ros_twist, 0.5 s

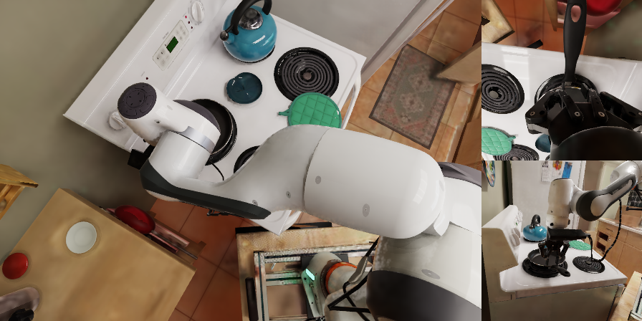R 417 464 71, 1 2 -100, 46 89 3, 44. Camera 225 300 749, 22 -2 -97, -6 -100 1

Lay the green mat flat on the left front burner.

twist: {linear: {x: 0.045, y: -0.120, z: 0.057}, angular: {x: 0.00, y: 0.00, z: -0.08}}
gripper: {position: 0.000}
